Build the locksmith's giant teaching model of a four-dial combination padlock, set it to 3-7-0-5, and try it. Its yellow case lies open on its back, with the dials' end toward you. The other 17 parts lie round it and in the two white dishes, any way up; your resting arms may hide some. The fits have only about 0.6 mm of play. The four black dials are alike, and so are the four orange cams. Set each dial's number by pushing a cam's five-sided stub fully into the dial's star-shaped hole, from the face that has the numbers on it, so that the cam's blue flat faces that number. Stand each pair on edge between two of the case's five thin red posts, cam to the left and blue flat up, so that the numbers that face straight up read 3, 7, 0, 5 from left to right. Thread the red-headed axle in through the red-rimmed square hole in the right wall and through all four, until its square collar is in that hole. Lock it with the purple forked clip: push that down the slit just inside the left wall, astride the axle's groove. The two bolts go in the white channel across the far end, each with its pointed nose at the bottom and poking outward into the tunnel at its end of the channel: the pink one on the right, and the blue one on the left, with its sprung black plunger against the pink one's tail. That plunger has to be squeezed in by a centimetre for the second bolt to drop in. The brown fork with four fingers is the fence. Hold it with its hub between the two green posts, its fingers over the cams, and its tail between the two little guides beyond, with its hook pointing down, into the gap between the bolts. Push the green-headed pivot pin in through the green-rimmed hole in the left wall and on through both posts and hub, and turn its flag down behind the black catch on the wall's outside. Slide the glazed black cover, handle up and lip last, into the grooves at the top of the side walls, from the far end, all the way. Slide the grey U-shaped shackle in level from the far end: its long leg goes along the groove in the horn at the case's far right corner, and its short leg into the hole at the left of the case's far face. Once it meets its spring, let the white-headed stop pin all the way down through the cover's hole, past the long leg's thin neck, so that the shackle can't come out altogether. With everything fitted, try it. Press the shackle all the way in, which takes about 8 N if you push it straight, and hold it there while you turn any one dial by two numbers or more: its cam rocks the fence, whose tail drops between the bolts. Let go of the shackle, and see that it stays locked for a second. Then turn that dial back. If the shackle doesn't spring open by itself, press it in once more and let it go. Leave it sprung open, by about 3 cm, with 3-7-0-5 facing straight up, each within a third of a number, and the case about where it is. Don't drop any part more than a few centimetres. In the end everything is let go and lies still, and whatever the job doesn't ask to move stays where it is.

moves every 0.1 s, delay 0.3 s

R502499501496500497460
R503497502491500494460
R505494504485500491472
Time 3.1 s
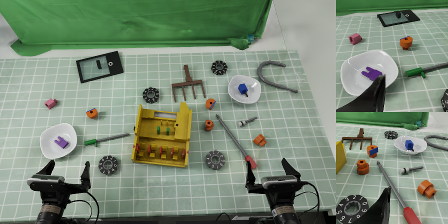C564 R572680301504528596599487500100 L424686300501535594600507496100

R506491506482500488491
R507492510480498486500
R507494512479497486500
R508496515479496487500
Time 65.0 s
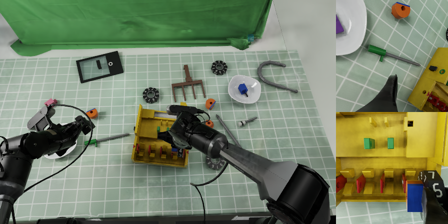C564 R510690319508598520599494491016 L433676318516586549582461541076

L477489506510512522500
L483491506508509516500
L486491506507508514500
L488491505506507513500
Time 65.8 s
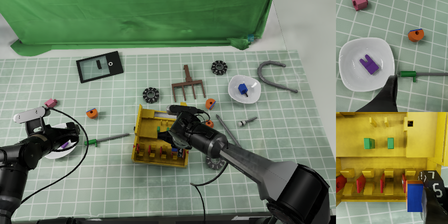C564 R510690319508598520599494491016 L420673318498582558598490519076

L490491506505506511500
L493492506505505508500
L495493506504503505500
L498494506504502503500
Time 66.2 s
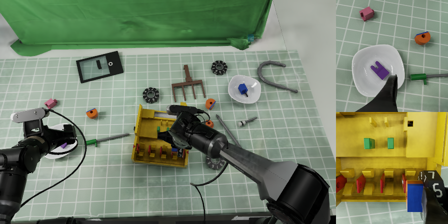C564 R510690319508598520599494491016 L417671318493580560599499513076

L499494506503502502500
L499494506503502502500
L499494506503501502500
L499495505503501501500
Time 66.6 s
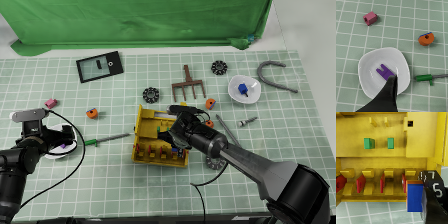C564 R510690319508598520599494491016 L416671318492579561599502511076

L500496504
L500497503
L501498502
hold
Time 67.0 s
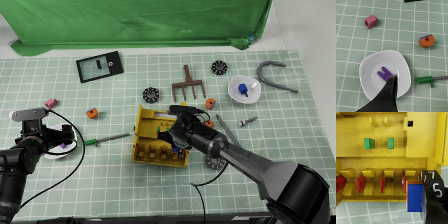C564 R510690319508598520599494491016 L416670319491578562599503510076

hold
hold
hold
hold
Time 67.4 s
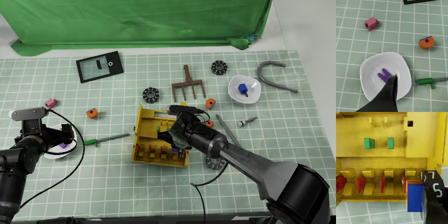C564 R510690319508598520599494491016 L416670319491577563599504510076

hold
R500500500502499500490
R500500500503499500490
R500501500504500500490
R501502499504500500490
R501501499504500500490
R501499499505500501490
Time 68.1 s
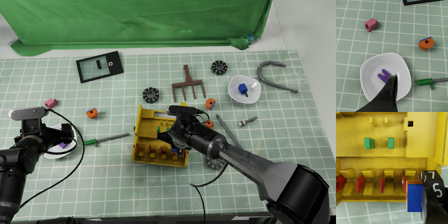C564 R510690319509597522599492491016 L416669320491577563599504510076

R501498499505500501490
R501499499505500501490
R501502500504500501490
R501504500
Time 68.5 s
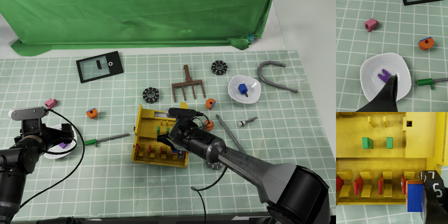C564 R510691319510596525599492490016 L416669320491577563599504510076

R500503500
R503501501
R506501501
R506501500
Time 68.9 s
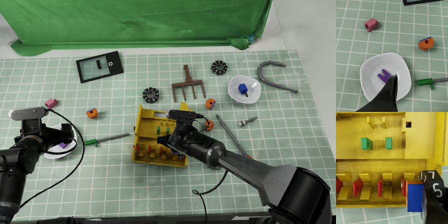C564 R510692319511595528599492489016 L416669320491577563599504510076

R504500501
R503499501
R503501502
R503503502
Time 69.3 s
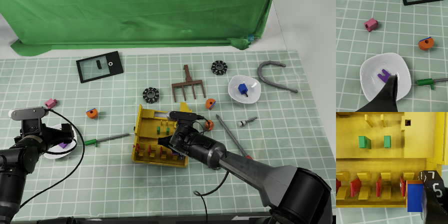C564 R511693318510595528599492490016 L416669320491577563599504510076

R503504502
R503505502
R501505501
R498504501
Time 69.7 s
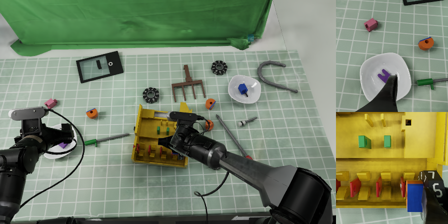C564 R511694318510595528599493490016 L416669320491577563599504510076

R499506501
R499509500
R500510501
R501512501
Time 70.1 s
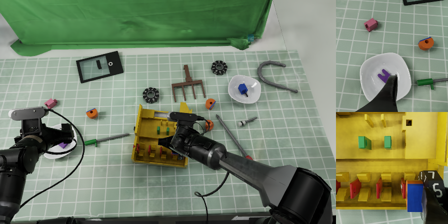C564 R511695318510595529599493490016 L416669320491577563599504510076

R501511500
R500511500
R500511500
R500513500
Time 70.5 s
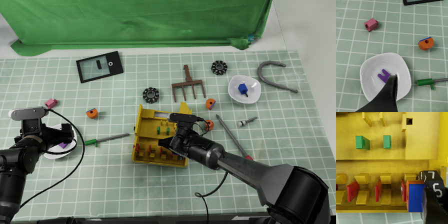C564 R511697318510595529599493490016 L416669320491577563599504510076

R500513500
R500511500
R500508500
R500505499
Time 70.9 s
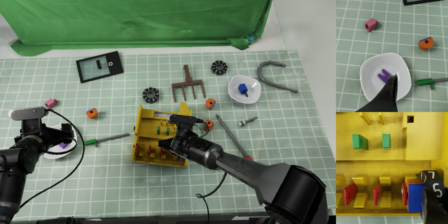C564 R511700319510595529599493490016 L416669320491577563599504510076

R501504499
R501503499
R501503500
R500502500
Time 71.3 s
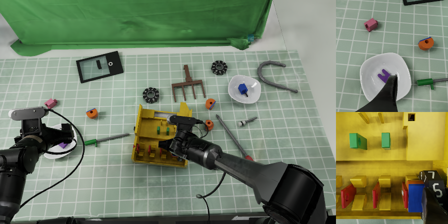C564 R511701319510595529599493489016 L416669320491577563599504510076

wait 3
R500500500
R499498501
R500498501500500500514
R500498500500500500508
R500498500500500501506
R500498500
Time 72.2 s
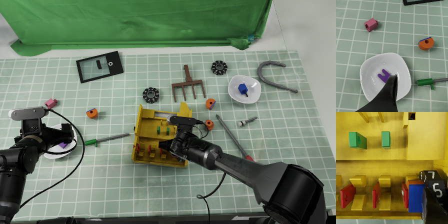C564 R511701318510595529599493490017 L416669320491577563599504510076

R501498500
R501498500
R501490497
R501482495
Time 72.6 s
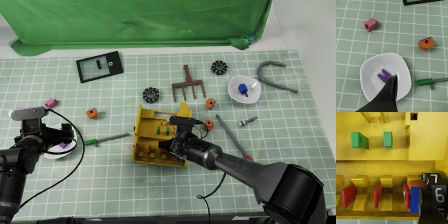C564 R510701319509595529599494490024 L416669320491577563599504510076

R500469492
R498460489
R497469491
R498482494
R498493496
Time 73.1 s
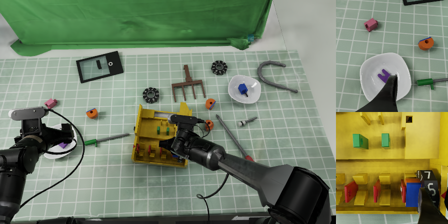C564 R511694317509595530599494490024 L416669320491577563599504510076

R498496497
R498496498
R498496498
R498496499
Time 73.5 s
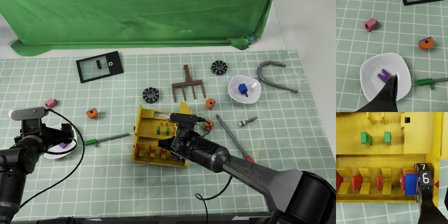C564 R511691316509595529599494490024 L416669320491577563599504510076

R498497500
R499498500
hold
hold
hold
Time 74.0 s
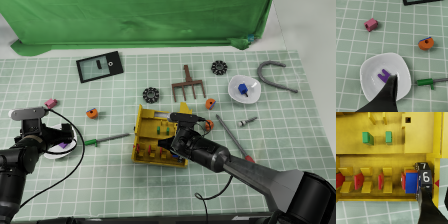C564 R510690316509595529599494490024 L416669320491577563599504510076

R514496502503500499500 L504509508497497499481
R529492504505500499500 L508517517495494498481
R526494504505500498500 L506514515496495499490
R532494506506500497500 L506516518496494499500
R536493507507500497500 L508519522494493499500
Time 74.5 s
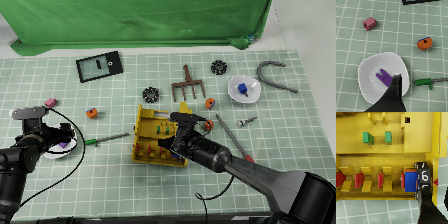C564 R512689316508595530599495490024 L417671320491578562599502511063

R544491507508500497500 L510522527493491498500
R533494507506499498500 L507516520495493499500
R532493507506499498500 L507517519495493499500
R535492507507499498500 L508519521494493499500
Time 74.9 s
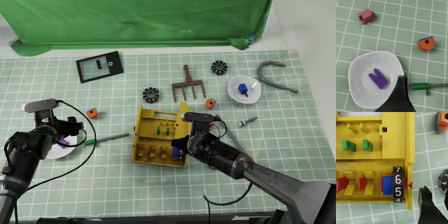C564 R524685316510593536599493489024 L420679328488584553598501520057

R543490507508499497500 L510524525493491498500
R533494506506499497500 L507519518494494499500
R533494506506499497500 L507519517494493499500
R536493506507499498500 L508520518493493499500
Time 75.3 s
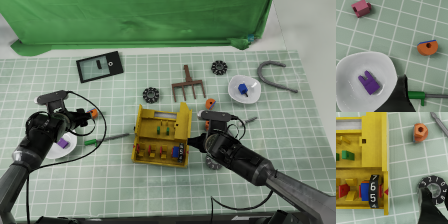C564 R535681318511590542599493488024 L423685334486588546596501528057

R542490506508499497500 L510524522491491498500
R532493505506498497500 L507518515493494499500
R532493505506498497500 L506516511494494499500
R536492506507498497500 L506515510494495499500
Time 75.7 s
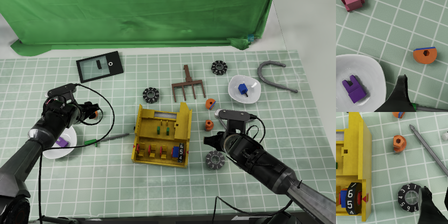C564 R545678319512587547599493488024 L426691340485591540594500535057

R542490506508499498500 L507516512494494499500
R530494504505499498500 L506512508495496499500
R529494504505499498500 L504507502496497500500
R531493504505499499500 L502503498
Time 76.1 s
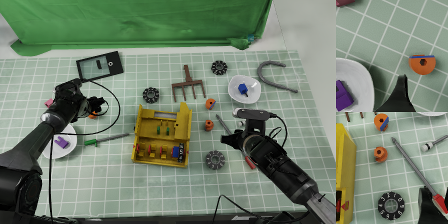C564 R558673320514582555599491488024 L428697347484593532591501541057

R533492504506499499500 L501502496
R528494504505498499500 L501502496
R518497503504498499500 L501501497
R514498503503499499500 L500501497
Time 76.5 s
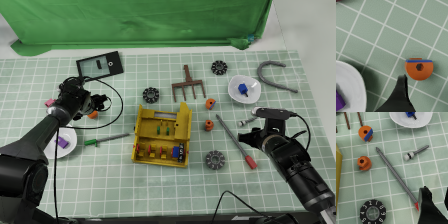C564 R569669321515579559599491488024 L429698348484594530590502543057

R513499503503499499500 L500501498
R513499503503500499500
R511499503503500500500
R510499502
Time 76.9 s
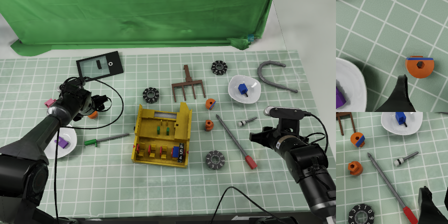C564 R574667322515577562599490489024 L429698347483594529590503543057

R510499502502500500500
R509499502
R509499503503500500500
R507499503503500500500
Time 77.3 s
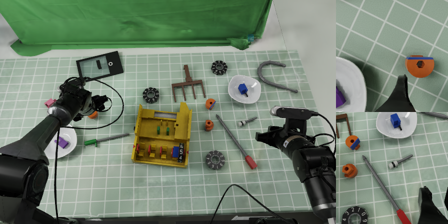C564 R577667322515576563599490489024 L429698347483594529590503544057

R505499503
R502501503
R502502502
R502502502
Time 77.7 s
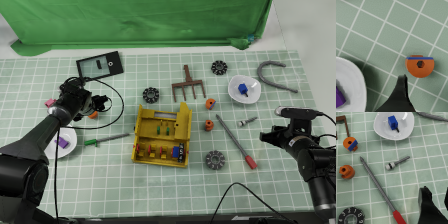C564 R580666322515575565599490490024 L429698347483594529590503544057

R502502502
R501501502
hold
hold
